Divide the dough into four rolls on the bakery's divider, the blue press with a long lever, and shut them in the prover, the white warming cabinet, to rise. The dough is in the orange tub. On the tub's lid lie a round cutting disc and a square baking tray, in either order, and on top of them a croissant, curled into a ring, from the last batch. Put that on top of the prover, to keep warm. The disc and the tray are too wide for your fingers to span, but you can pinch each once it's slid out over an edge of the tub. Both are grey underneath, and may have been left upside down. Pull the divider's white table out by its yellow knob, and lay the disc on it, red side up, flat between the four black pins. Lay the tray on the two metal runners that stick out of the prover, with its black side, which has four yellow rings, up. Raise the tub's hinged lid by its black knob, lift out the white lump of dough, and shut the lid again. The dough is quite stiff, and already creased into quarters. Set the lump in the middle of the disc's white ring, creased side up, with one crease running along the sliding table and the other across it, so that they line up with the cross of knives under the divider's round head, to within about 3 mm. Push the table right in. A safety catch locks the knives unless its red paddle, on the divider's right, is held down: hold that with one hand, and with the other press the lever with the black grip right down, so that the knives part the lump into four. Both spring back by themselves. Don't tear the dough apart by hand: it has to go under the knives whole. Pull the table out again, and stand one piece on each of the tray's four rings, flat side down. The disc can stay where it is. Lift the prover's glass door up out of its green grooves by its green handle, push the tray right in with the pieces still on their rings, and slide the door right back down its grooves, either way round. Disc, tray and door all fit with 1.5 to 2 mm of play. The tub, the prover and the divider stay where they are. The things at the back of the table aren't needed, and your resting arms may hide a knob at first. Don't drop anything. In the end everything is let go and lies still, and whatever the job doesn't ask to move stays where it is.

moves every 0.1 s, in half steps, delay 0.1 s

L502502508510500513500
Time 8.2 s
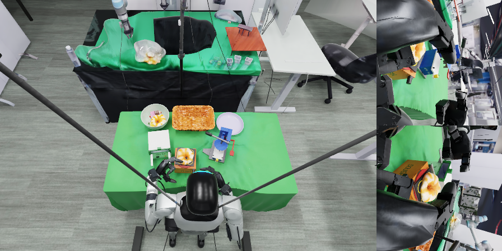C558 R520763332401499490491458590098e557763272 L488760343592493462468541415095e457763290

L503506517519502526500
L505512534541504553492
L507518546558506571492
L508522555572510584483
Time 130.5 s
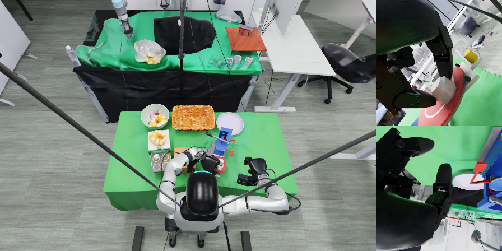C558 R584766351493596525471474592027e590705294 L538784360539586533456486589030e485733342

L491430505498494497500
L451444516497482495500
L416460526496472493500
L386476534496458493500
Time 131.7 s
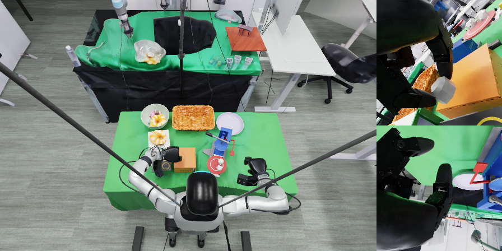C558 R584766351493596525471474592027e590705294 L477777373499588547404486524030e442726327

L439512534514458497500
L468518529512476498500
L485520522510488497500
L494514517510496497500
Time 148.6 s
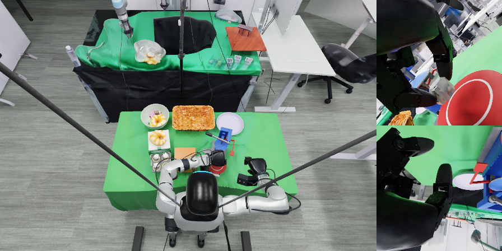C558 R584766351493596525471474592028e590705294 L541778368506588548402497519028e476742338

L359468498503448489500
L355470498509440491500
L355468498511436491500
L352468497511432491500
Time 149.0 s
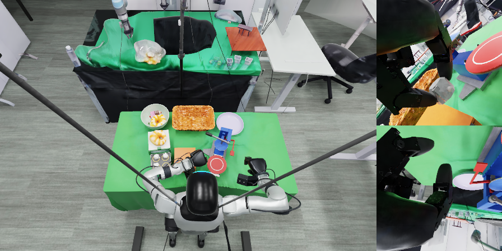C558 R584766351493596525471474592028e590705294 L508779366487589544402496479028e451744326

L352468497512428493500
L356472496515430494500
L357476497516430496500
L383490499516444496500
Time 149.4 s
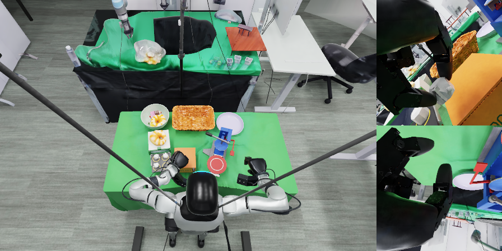C558 R584766351493596525471474592028e590705294 L483779364470588536418496443028e440743314

L410502502516456496500
L451514507515476498500
L474522510512488500500
L491518512510498501500
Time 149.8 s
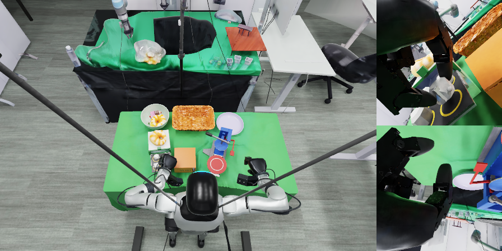C558 R584766351493596525471474592028e590705294 L469782363463587531434499425028e437742307

L495516507507500501500
L497504506507500501500
L497500504
L497500499503500501523
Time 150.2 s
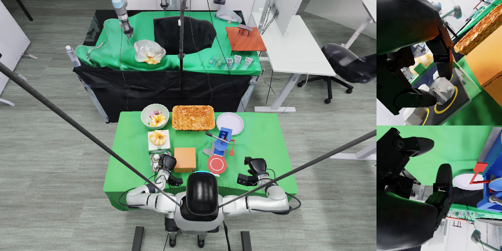C558 R584766351493596525471474592028e590705294 L469785364463586534435502424028e438745307

L497498499500500500523
L497498499500500500515
L499494503503500501511
L499494503504500500508
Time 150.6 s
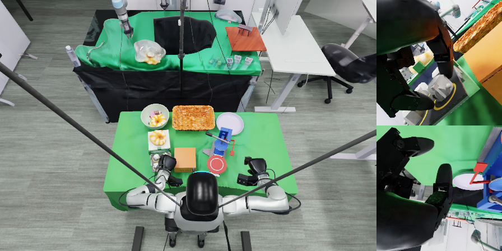C558 R584766351493596525471474592028e590705294 L468785363463587533434501425038e438745307

L499494503504500500506
L499494503503500501505
L500494504503500501505
L501498502502500499505
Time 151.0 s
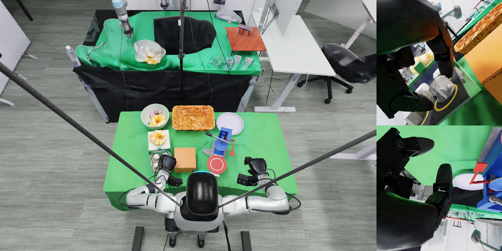C558 R584766351493596525471474592028e590705294 L468785364463586534435501424040e438745306

L501498502502500499505
L501498502500500500505
hold
hold
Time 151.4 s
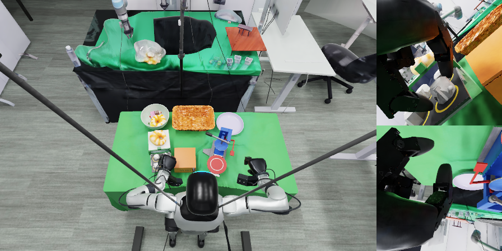C558 R584766351493596525471474592028e590705294 L468785364463586534435502424041e438744306

hold
hold
L500480500
L500460500
L502448503503502501500
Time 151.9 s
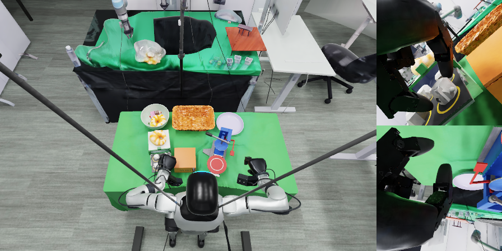C558 R584766351493596525471474592028e590705294 L468783364462586534435501424041e437743307

L503448505504504503500
L497462520508524518496
L494476535512542534500
L488488552511566549500
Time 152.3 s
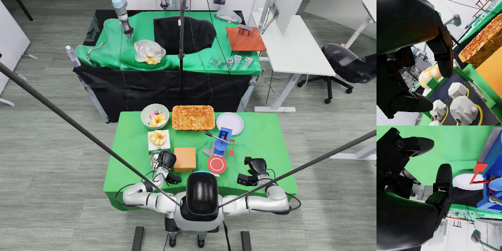C558 R584766351493596525471474592028e590705294 L468774366460581542428500431041e435737308

L482494558509580557500
L472492552497578548500
L469490543485570536500
L465486531473548506500
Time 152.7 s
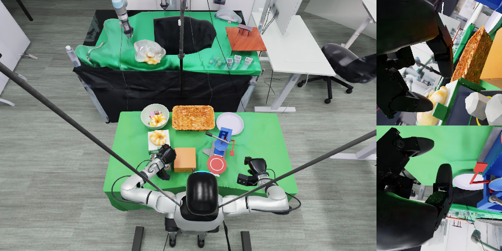C558 R584766351493596525471474592028e590705294 L467770377464566566407479470041e434729313

L463486523466528484500
L461490517463506463500
L465488515467494452500
L474492510476490456500
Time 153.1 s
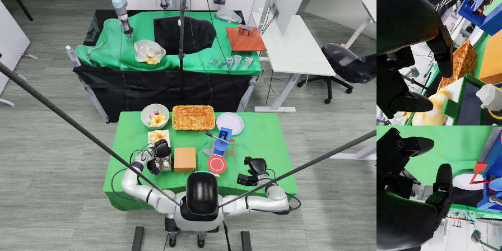C558 R584766351493596525471474592028e590705294 L462768381482578559402483493041e436725318

L480490509483488466500
L488492507491492480500
L492490507498494488500
L494490506501496493500
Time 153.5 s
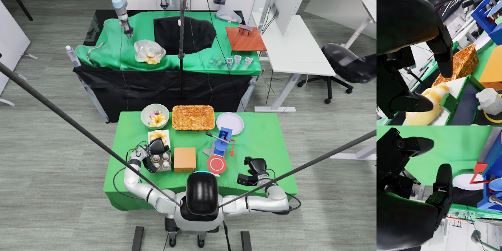C558 R584766351493596525471474592028e590705294 L459768382494587550400498491041e437725321

L497490506502496495500
L495492507502494495500
L497490506503494496500
L498492505
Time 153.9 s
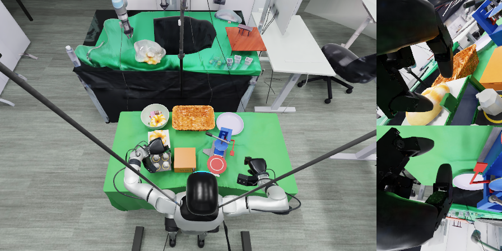C558 R584766351493596525471474592028e590705294 L459768382495587549401499490041e437725321

L497494504
L499496503
hold
hold
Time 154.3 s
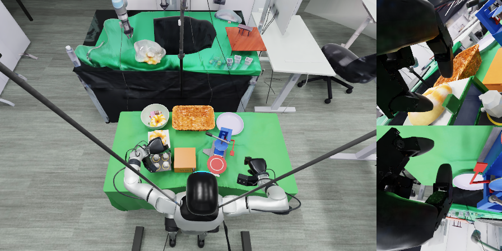C558 R584766351493596525471474592028e590705294 L459767382494586550401500488041e437726321

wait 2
L497514504
L496530509501498497500
L494538510
L492542507
L493536504
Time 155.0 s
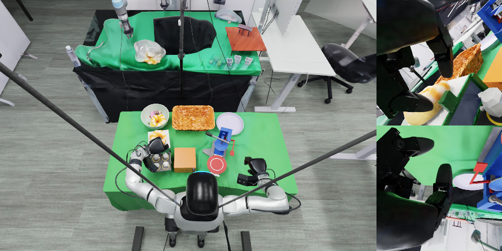C558 R584766351493596525471474592028e590705294 L459770384496586551401503487041e439728323

L494532501
L495522498
L496514497
L500510496497502504469
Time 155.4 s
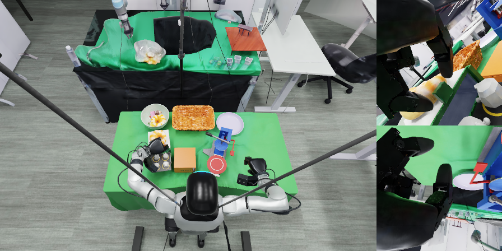C558 R584766351493596525471474592028e590705294 L458774385495586551401503487041e440730324

L502510495497502502469
L503508496497502502478
L501508497497502502491
L503508496497502502492
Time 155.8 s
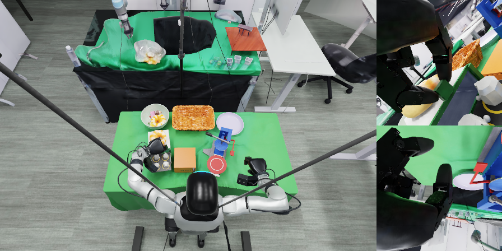C558 R584766351493596525471474592028e590705294 L458774385495586551401502487020e440730324

L502508495498502501492
L503506496498502501492
L503506496
L503506496
L501506497
L501506497
L503506496
L503494496
L503484496
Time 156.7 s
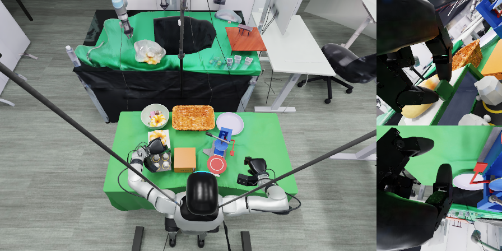C558 R584766351493596525471474592028e590705294 L458774385495586551401502487020e440730324

L503472496
L502460499
L505454504
L507448512503502494490
